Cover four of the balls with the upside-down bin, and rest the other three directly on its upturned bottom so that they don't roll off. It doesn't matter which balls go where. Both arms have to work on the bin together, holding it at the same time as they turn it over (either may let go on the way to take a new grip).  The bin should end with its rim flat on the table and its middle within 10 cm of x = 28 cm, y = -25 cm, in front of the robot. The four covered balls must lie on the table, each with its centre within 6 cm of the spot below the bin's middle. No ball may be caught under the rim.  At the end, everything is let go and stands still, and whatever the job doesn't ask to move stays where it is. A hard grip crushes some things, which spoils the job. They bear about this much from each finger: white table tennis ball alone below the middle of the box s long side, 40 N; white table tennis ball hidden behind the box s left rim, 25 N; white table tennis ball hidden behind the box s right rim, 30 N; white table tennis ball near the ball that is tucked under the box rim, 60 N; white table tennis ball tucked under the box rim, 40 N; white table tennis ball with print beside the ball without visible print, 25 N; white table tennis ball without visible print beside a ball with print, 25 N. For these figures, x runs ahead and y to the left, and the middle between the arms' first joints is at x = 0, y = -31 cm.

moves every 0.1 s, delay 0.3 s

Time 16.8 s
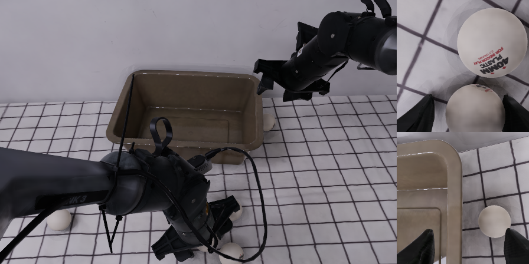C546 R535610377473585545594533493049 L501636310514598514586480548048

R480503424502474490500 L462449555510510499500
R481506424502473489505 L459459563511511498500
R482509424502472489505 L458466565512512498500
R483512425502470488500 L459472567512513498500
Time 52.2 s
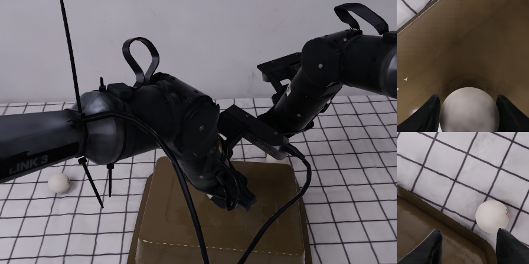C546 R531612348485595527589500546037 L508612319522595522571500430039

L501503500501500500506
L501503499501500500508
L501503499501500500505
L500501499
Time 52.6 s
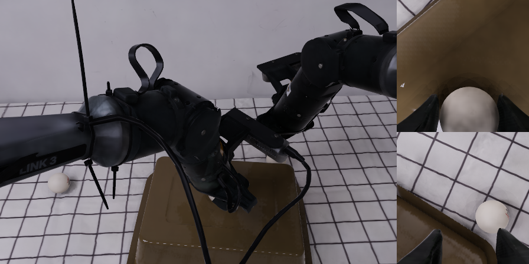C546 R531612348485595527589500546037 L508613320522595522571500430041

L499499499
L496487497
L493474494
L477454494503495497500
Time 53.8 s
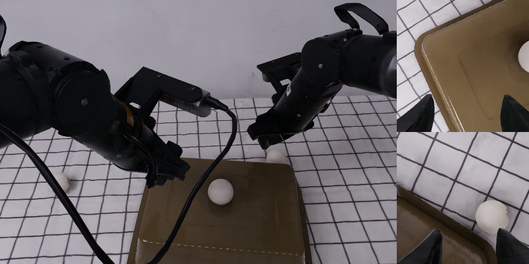C546 R531612348485595527589500546037 L481595321521591537587499452048

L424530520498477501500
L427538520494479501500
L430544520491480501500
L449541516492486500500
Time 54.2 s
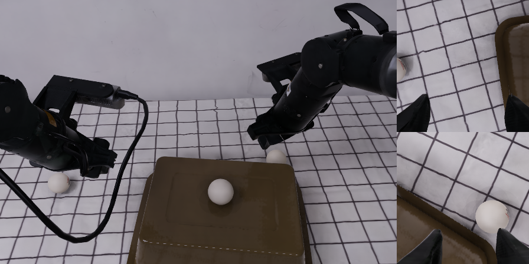C546 R531612348485595527589500546037 L456601326510591541597500476055

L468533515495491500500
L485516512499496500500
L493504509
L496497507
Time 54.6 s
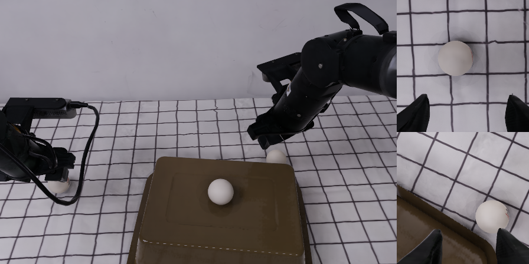C546 R531612348485595527589500546037 L432618331499595532600501501055

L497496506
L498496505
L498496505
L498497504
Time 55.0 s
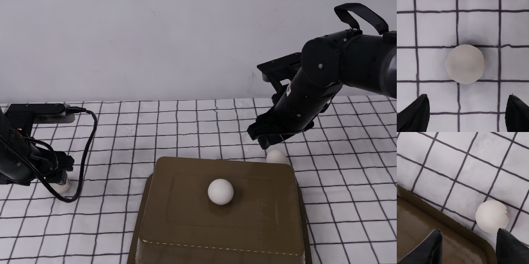C546 R531612348485595527589500546037 L431621333499595530600501502055

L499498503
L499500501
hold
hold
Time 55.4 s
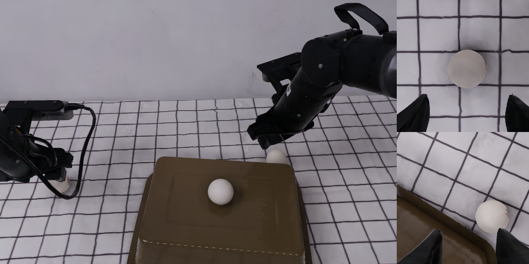C546 R531612348485595527589500546037 L430620334499595531600501502055

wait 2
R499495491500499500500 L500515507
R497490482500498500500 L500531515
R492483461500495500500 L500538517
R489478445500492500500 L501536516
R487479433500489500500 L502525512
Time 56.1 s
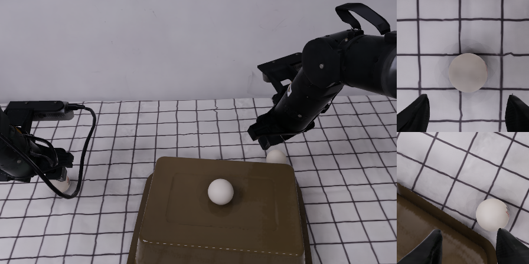C546 R531612347485595527589500546037 L430623335499595531600501503056

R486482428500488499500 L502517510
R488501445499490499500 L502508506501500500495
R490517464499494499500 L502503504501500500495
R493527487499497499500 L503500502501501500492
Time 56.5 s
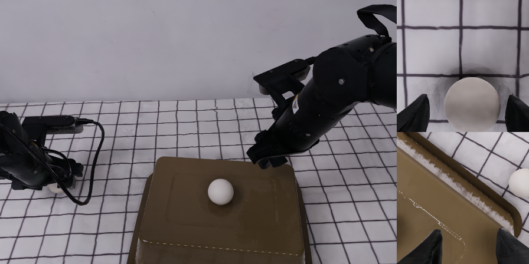C546 R527604329481595527583501556037 L429635339498595531600501504056

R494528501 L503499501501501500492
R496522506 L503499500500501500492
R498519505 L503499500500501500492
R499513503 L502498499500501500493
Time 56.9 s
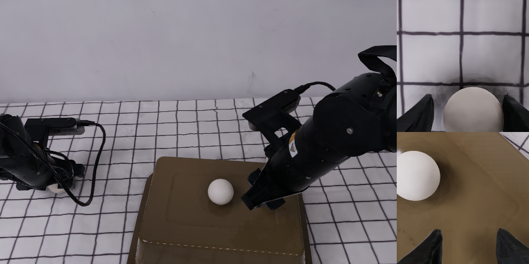C546 R523608317479595524578501562037 L429636341498595532600501504047

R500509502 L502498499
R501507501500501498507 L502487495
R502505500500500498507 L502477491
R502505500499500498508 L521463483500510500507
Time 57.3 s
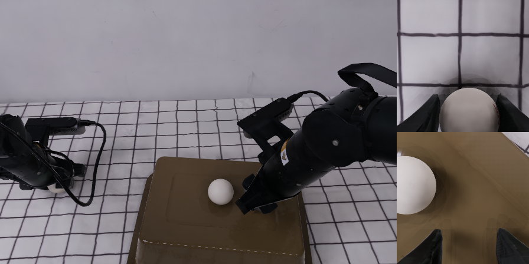C546 R522612318479595525578501562037 L429636341498595532600501503039

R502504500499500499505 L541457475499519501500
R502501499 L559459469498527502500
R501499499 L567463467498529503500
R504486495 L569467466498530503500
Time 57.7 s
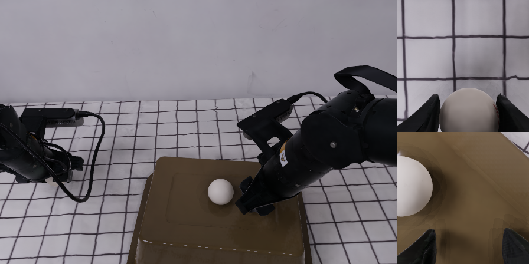C546 R522613318480595525579501562046 L431630340499594534600500502039

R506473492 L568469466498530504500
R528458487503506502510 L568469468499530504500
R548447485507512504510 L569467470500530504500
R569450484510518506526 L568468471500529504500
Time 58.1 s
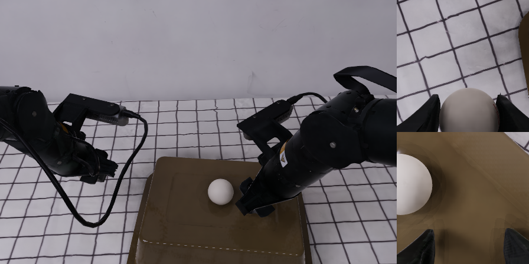C546 R522612318480595524579501562048 L456615331510594533594502466039

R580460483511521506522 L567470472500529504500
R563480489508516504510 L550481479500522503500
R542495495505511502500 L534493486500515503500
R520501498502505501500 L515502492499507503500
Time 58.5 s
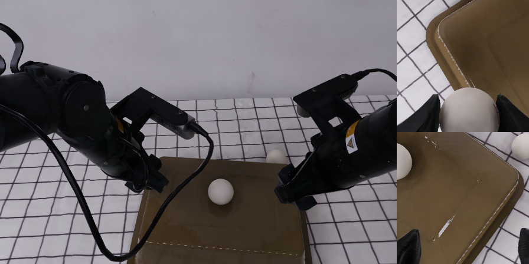C546 R538596313479591536586500551074 L480604322518594528577505436039

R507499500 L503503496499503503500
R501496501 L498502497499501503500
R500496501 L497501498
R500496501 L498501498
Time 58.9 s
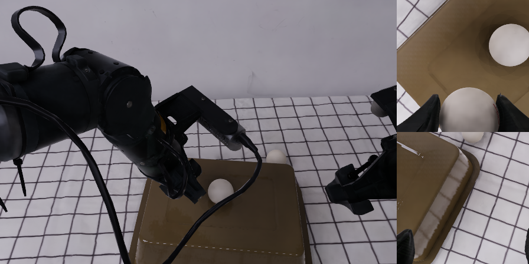C546 R552594311482589543592499539079 L492601318522594526565506425039

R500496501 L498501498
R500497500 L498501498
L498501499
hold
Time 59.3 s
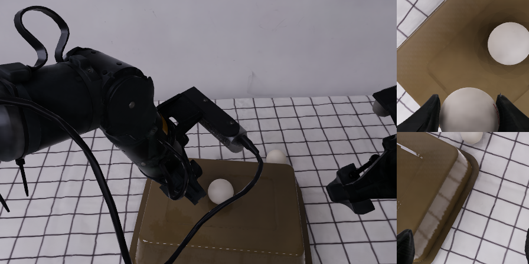C546 R552594311482588543592499539079 L492601318521594526565507424039

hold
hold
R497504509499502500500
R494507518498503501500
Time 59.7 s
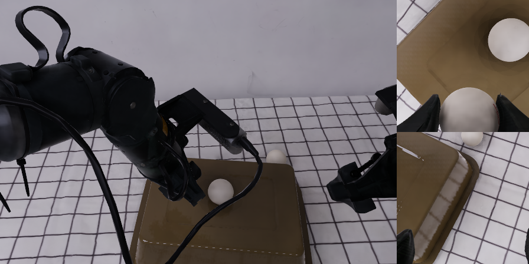C546 R552593312481588544592500539079 L492601317520595525565507424039

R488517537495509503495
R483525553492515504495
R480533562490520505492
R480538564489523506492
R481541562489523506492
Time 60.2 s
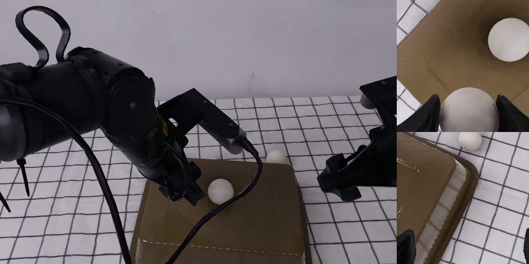C546 R551595316482589542593501537077 L492601317520595525565507424039

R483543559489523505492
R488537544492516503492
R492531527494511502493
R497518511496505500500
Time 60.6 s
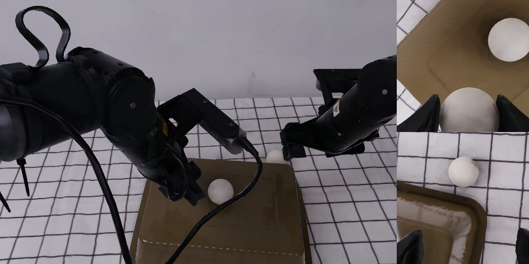C546 R543608336486593534599510514066 L492601317520595525565507424039

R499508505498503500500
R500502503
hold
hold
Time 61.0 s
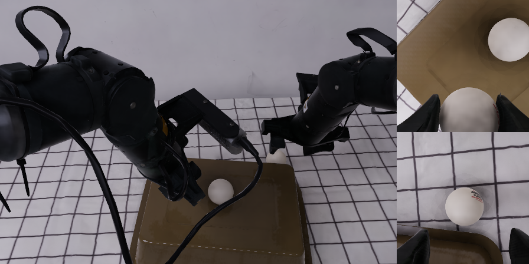C546 R540620348488595529599513498056 L492601317520595525565507424039

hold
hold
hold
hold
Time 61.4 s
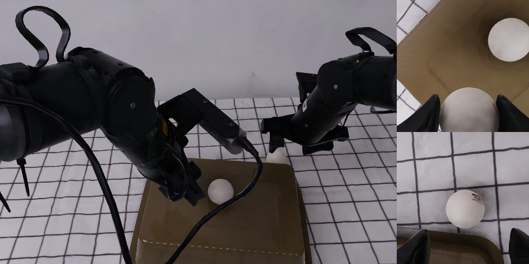C546 R540620349488595529599514498056 L492601317520595525565507424039

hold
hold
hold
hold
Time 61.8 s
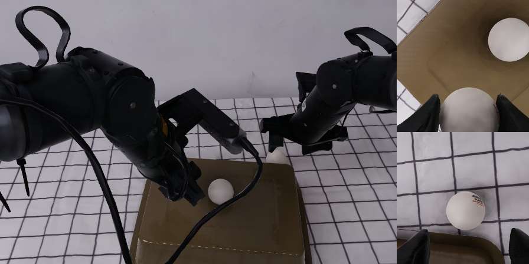C546 R540620349488595529599514497056 L492601317520595525565507424039

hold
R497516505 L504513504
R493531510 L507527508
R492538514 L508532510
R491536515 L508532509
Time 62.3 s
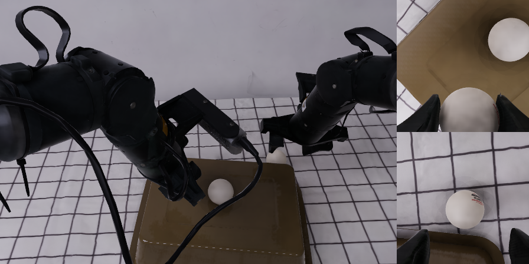C546 R540620349488595529599514497056 L492601317520595525565507424039

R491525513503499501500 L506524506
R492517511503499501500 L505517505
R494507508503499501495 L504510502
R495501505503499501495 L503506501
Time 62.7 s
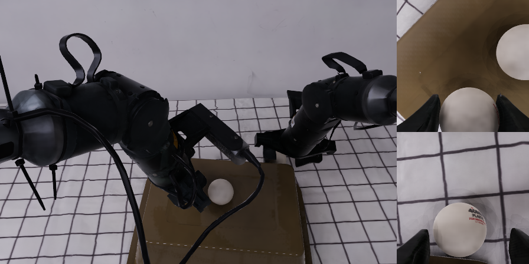C546 R539633351489596526599512496056 L494611320519595525565507424039

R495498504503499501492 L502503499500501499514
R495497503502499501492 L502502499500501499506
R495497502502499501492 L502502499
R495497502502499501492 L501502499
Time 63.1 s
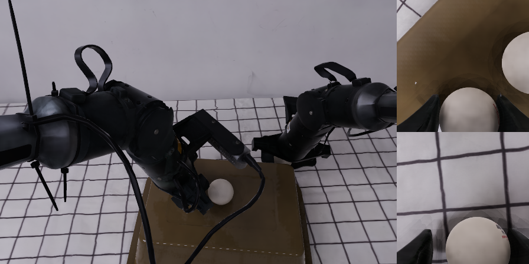C546 R538637353489596527599512496051 L494614321519595525565507424039

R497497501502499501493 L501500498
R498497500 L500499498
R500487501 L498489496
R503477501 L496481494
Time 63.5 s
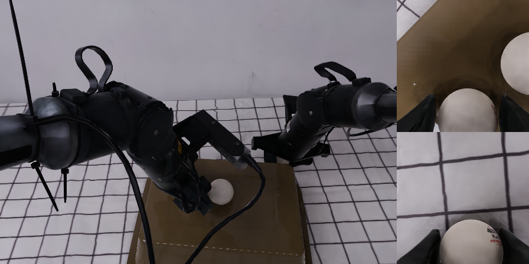C546 R538636353489595528599513496039 L495614321519595525565507424046

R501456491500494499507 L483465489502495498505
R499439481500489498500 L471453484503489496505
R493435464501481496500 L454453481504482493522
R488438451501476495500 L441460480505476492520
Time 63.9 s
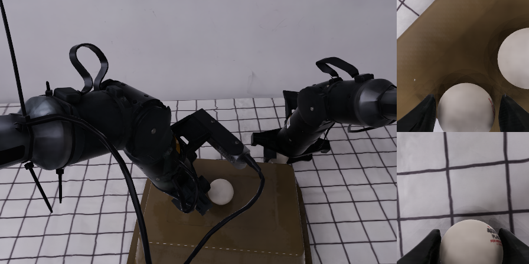C546 R538632354488595530599513498039 L494611320520595525565507424047

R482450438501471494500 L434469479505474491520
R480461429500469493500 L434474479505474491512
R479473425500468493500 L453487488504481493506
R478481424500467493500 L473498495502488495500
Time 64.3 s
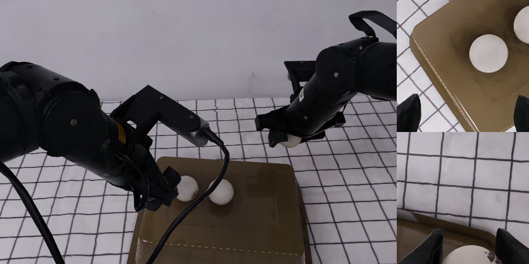C546 R536612347486594531598510514036 L483598315523592533576505435068

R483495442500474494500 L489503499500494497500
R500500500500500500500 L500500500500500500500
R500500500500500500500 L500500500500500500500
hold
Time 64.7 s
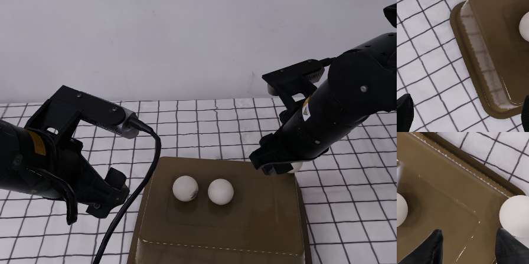C546 R528600325481594528587503548036 L466593311520588542589501455080

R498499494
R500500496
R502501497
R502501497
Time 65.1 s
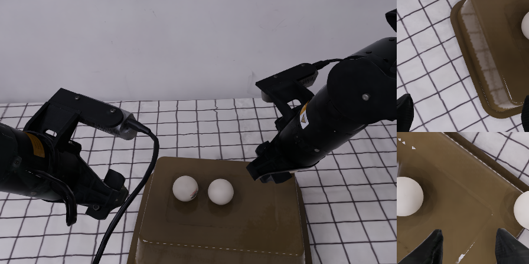C546 R526599321480594527584502554036 L465594310520589542590500456080

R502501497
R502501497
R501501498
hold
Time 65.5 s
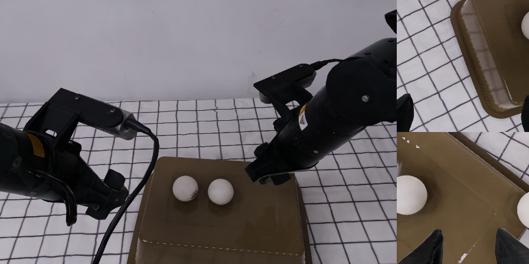C546 R525599320480594527584502555036 L465594310520589542590500456080

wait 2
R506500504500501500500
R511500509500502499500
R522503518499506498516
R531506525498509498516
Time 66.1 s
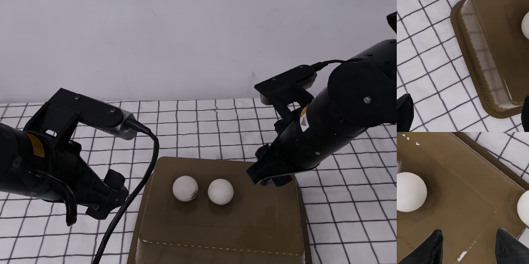C546 R525599320480594527583502555036 L465594310520589542590500456080

R529513527498509498511
R523520526498508498500
R510527521499505499500
R500531519
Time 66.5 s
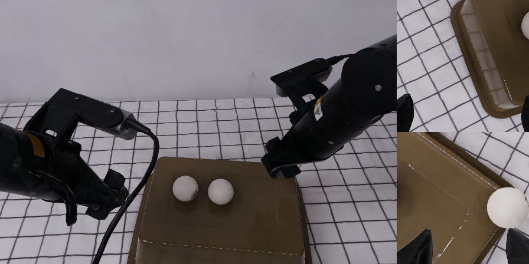C546 R533600325483594528586500550053 L465594310520589542590500456080

R497527515
R498523510
R500514507500501500495
R500508505500501500495
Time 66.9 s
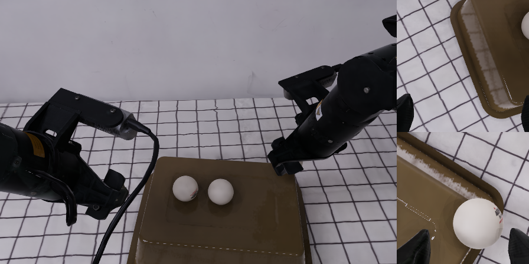C546 R536608331486595527589500546055 L465594310520589542590500456080

R501504504500501500492
R501503503500501500492
R501503503500501500492
R501502503500501500492
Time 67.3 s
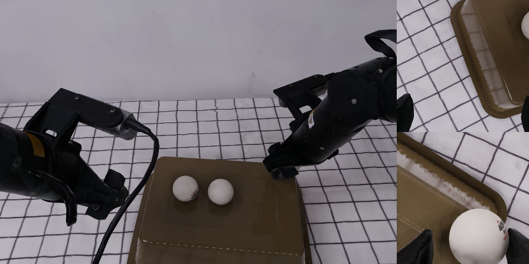C546 R536612332486595527589500546049 L465594310520589542590500456080

R501501503500501500493
R501500502500501500495
R499494499500499500500
R496489496
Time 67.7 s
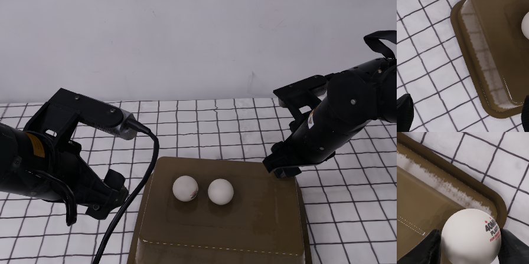C546 R536612332486595527589500546039 L465594310520589542590500456080

R487486482500492500506
R477485469500487500500
R471489460500484500500
R469496455499484500500
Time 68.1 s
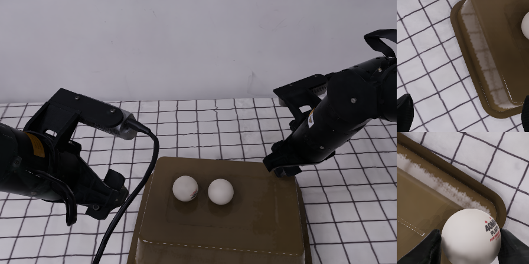C546 R536612333486595527589500546039 L465594310520589542590500456080

R476500461498489500500
R482499470499493500500
R490498483
R495497491
